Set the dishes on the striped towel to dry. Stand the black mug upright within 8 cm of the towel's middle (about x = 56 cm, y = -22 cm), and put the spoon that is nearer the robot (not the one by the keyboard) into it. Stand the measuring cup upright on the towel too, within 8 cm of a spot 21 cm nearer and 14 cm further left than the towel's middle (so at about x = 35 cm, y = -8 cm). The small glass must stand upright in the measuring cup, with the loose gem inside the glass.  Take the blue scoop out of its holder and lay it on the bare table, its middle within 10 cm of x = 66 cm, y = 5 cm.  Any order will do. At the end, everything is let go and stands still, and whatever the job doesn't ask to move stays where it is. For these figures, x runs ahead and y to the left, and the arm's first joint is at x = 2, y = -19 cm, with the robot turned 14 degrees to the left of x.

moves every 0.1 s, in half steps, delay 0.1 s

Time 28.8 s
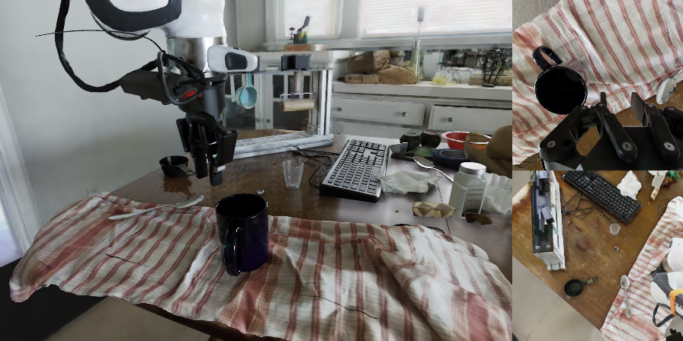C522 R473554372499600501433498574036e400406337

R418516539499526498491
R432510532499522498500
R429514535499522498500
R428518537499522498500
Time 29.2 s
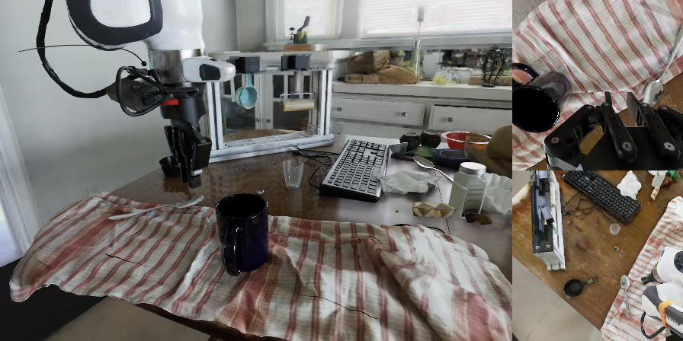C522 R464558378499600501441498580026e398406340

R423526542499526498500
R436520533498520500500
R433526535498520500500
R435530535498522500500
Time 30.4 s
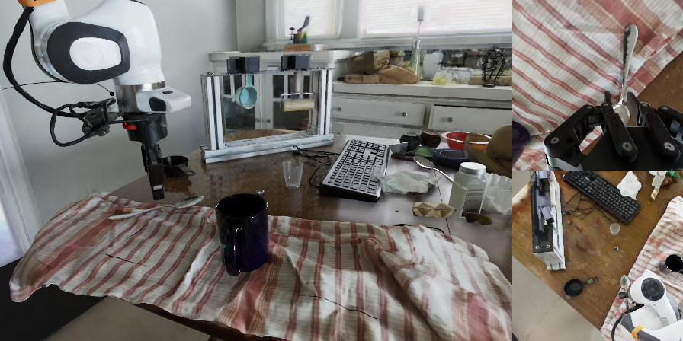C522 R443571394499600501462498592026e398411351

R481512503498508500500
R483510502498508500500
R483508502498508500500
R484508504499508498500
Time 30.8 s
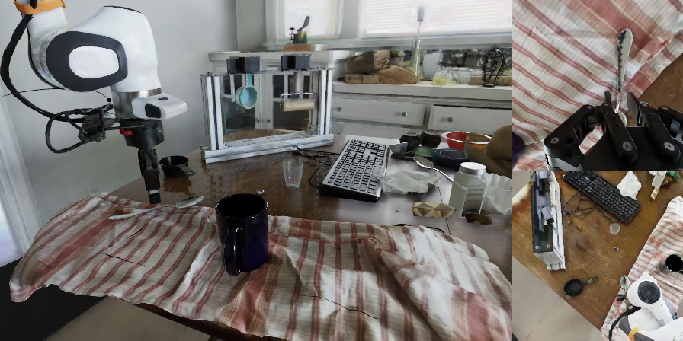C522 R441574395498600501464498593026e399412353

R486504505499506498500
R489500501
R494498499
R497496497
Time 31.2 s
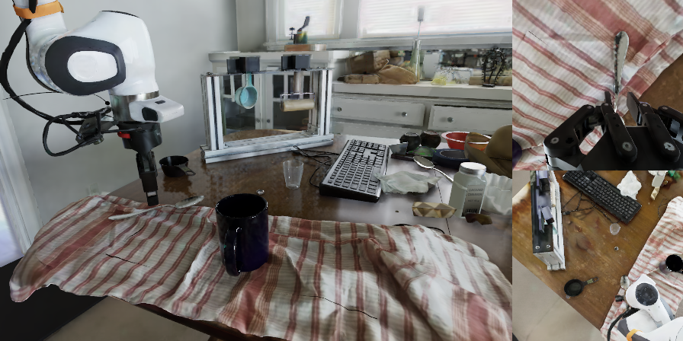C522 R439575396499600501465498594026e399413355

R497494497
R497496497
R494496499
R494496499
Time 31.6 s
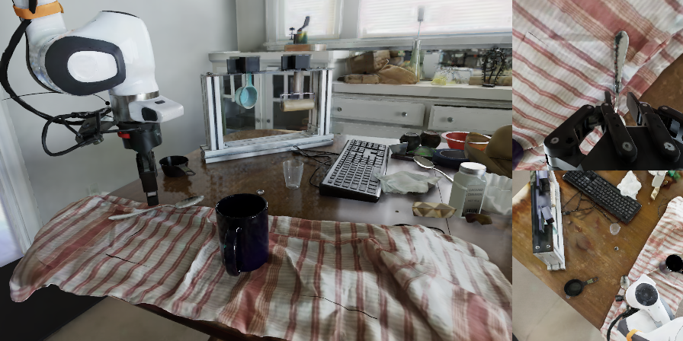C522 R440575396499600501466499594026e399413355

R497496497
R497496495
R500496494
R499494496
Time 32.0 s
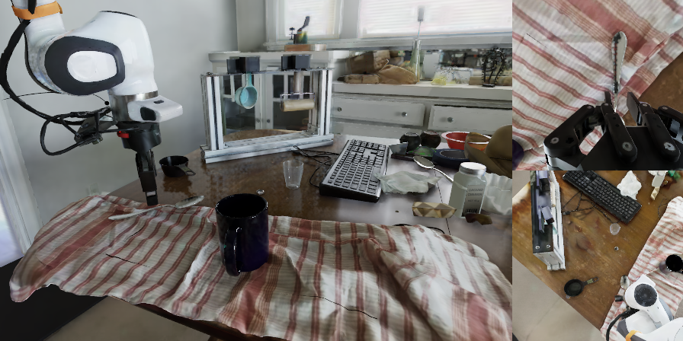C522 R439575396499600501467499594026e398413355

R499494498
R499494498
R499494498
R498496500
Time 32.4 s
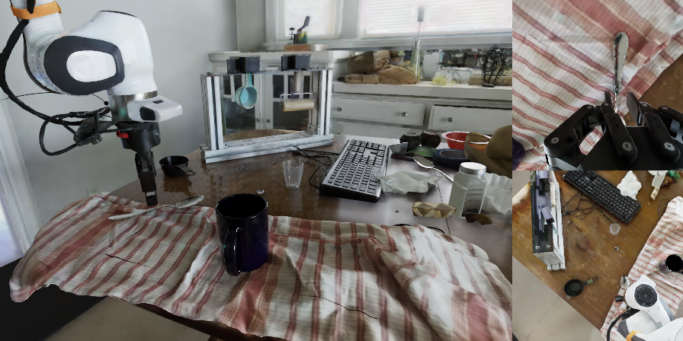C522 R439575396500600501466499594026e398413355

hold
hold
hold
hold
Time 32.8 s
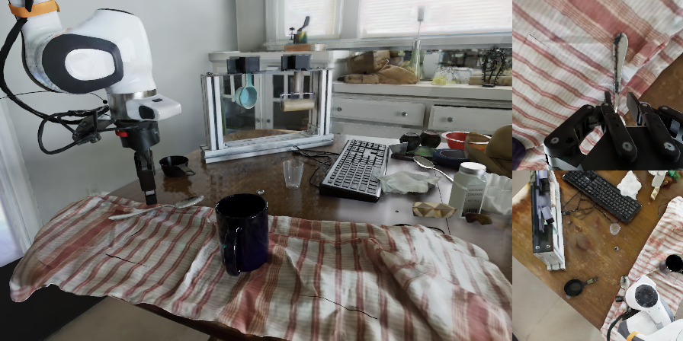C522 R439574396500600501466499594026e398413355

hold
R509510504500500502495
R515518506500500502495
R520524509
R522524510
R520530509
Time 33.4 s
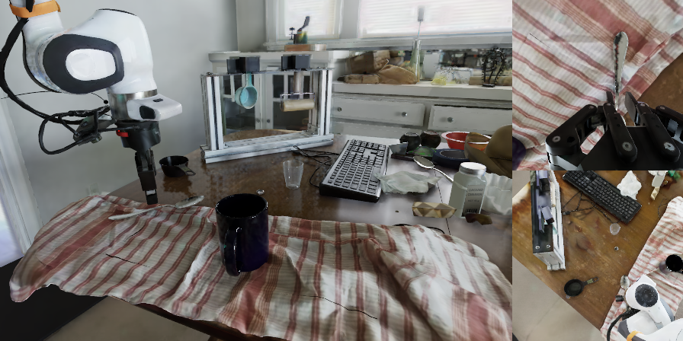C522 R440574396500600501467499594021e398413355

R518534509
R516536508
R516536508
R516536510
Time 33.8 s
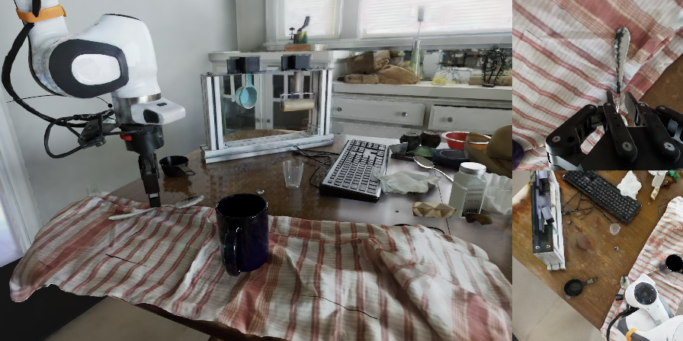C522 R441576396499600500467500594021e400414356

R516536510
R514530510
R515526508
R513520507
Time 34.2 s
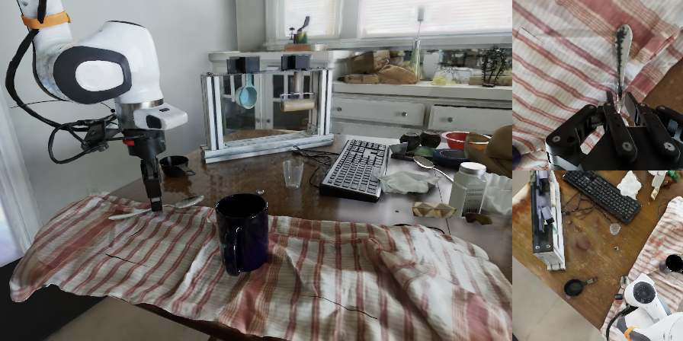C522 R441579396499600500467500594021e401416358

R513518507
R513516507
R513516507
R511516507
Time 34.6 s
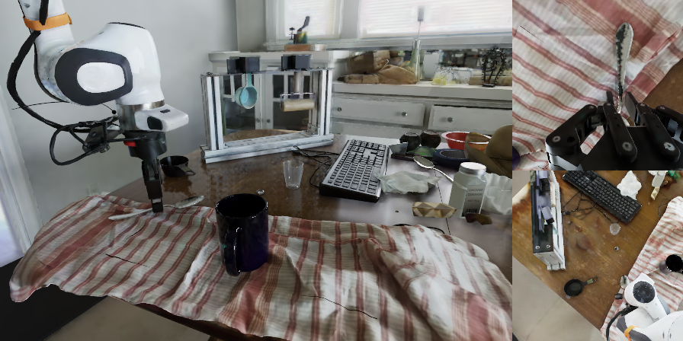C522 R442579397499600500467500595021e402417358

R505512505
R501508504
R499504504
R499500504
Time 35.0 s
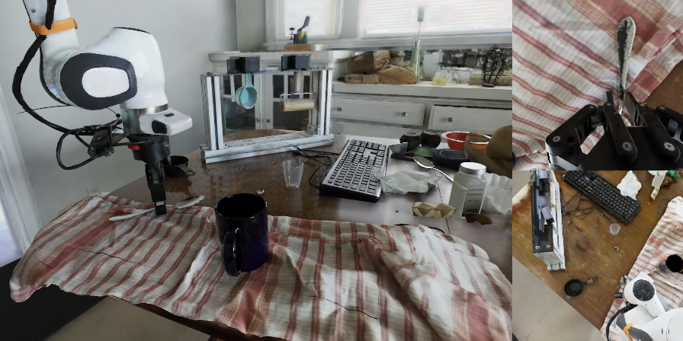C522 R443581397499600500467499594021e403418359

hold
hold
hold
hold
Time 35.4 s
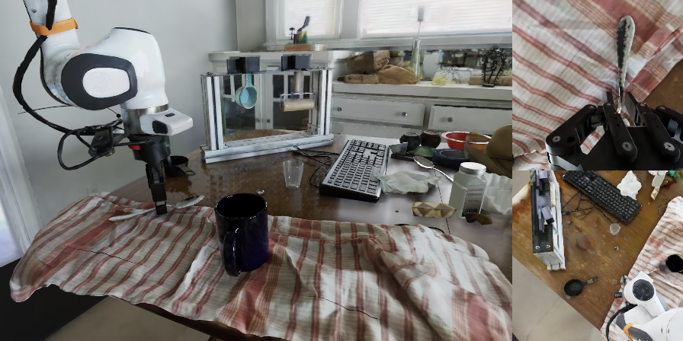C522 R443581397499600500466499594021e404418359

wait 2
R498500500500502500479
R498500500500502500479
R498500500500502500482
R498500500500502500492
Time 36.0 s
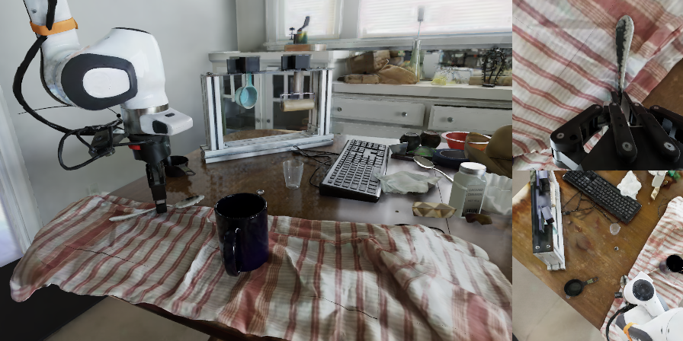C522 R443581398499600501466499594007e404419359

R498500500500502500494
R498500500500502500494
R498500500500500500494
hold
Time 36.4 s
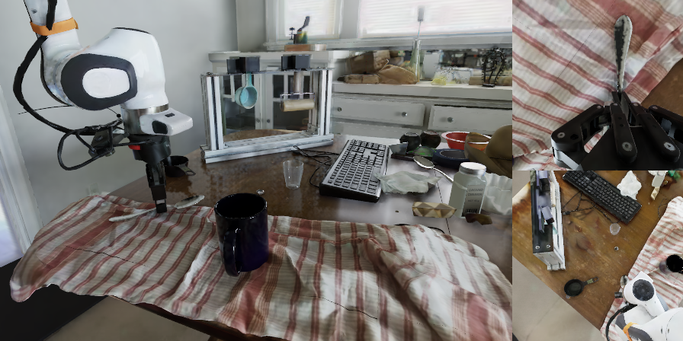C522 R443581398499600501467499594006e403418359

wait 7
R499478498
R499456498
R504422493498494501494
R508388485497488503494
R521366468496474507494
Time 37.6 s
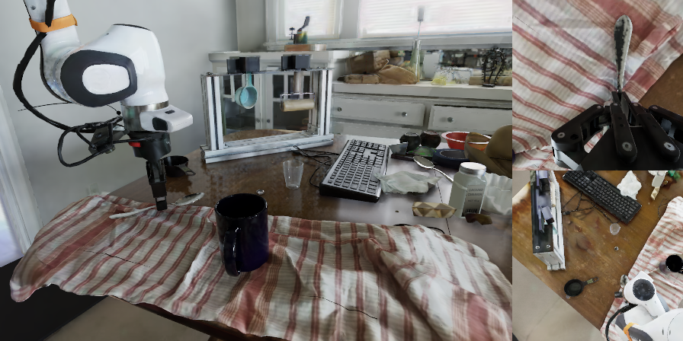C522 R443578398499600501466499594006e402416357

R533356451493462511494
R544370435492454515494
R547390429490448514494
R550410432488446515494
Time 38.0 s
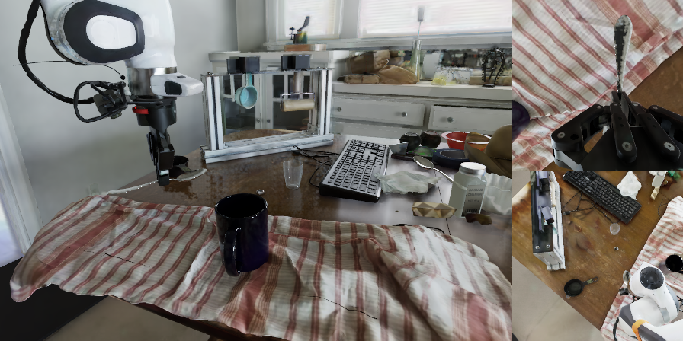C522 R448562394494600498450499587006e396408348

R549426438486446515494
R552436441483448516494
R557438440479448517494
R560436437474452520494
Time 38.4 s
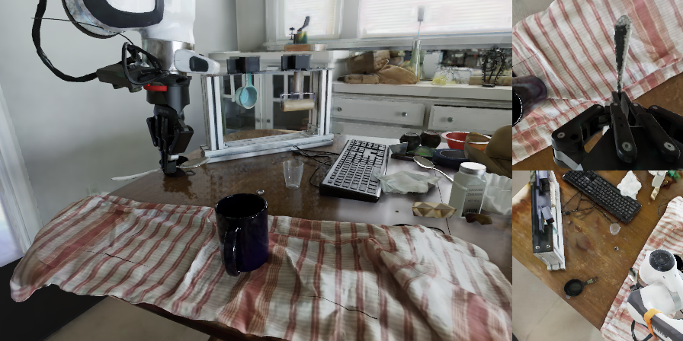C522 R454553385488599490429499571006e394405342

R564436436470456521494
R566438434463462524494
R570444435459466524494
R572448438454472525494
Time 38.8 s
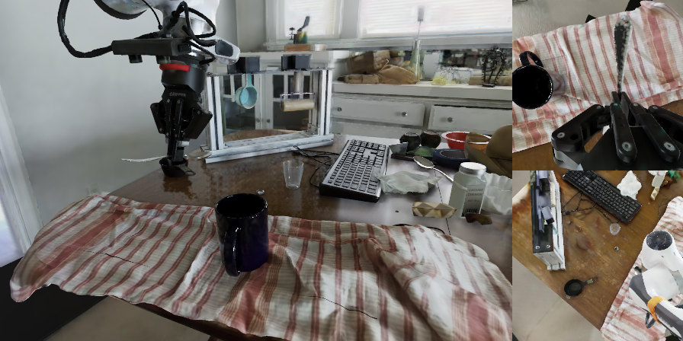C522 R460545377481595473416498554006e397406342

R573452440452476525494
R571454442448482524494
R570454444447484521494
R569454448445488521494
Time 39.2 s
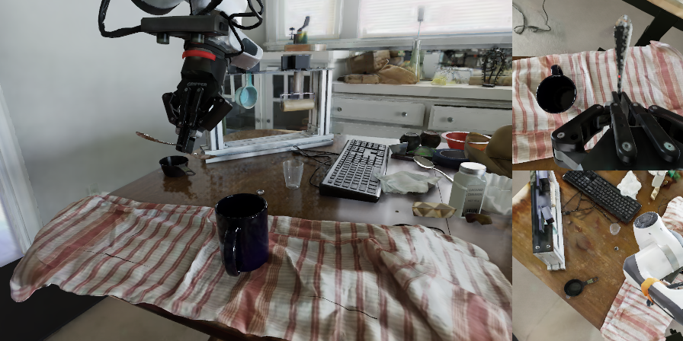C522 R466539370474584452410497544006e403412346

R568452451443490521494
R570450452441492520494
R572450452441492520494
R575452449442492518494
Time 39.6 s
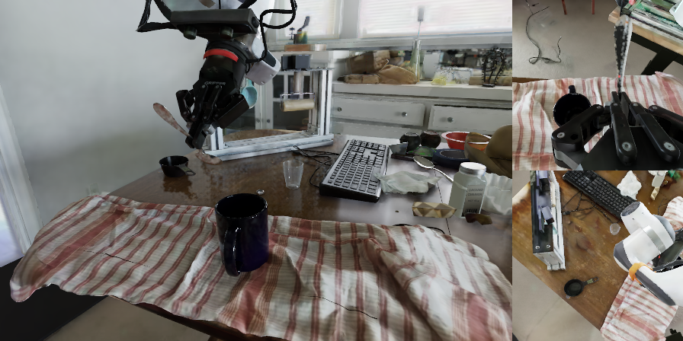C522 R472534363468566432408496539006e411422354

R575454449444492517494
R564460461456494511494
R560470468466496506494
R554472473474498504494
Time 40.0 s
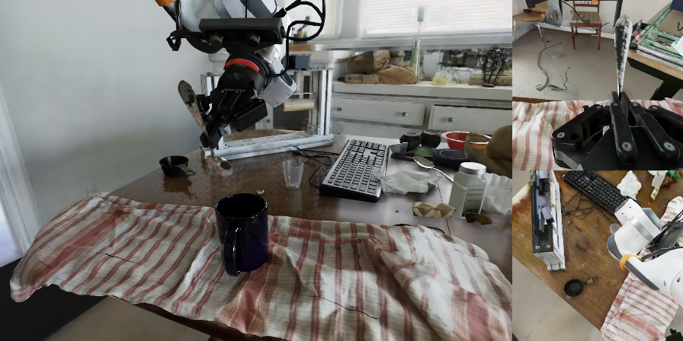C522 R478532356466546418407496536006e418434361

R551470472477498500494
R546470473479500501494
R541470476482500499494
R538470479484500500494
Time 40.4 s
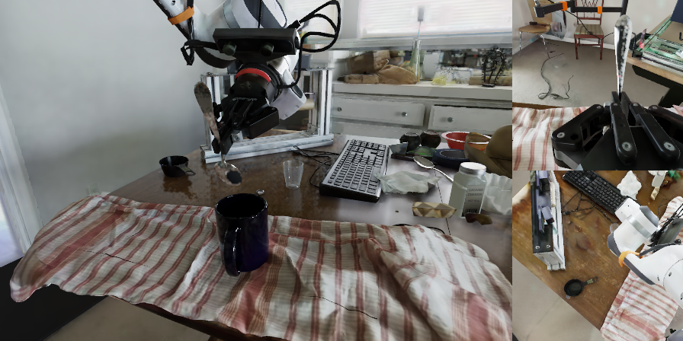C522 R483533353466539414406496535006e421441363

R536470480484498498494
R534468480484498498494
R534468480484498498494
R529466483486500498494
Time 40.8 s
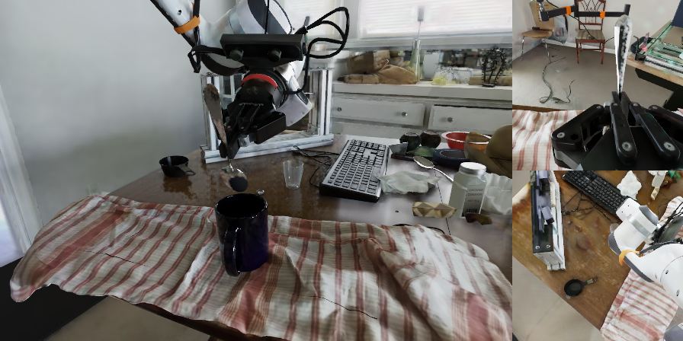C522 R485534351466535413406496535006e423445364

R526466486488500497494
R521464489490500498494
R521462491490500498494
R519462490490500498494
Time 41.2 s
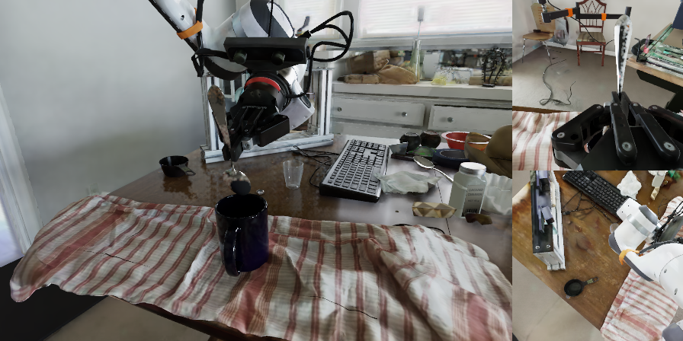C522 R486534350466534412406496534006e423447364

R519462490491500496494
R516470494493500496494
R511480497
R504490499
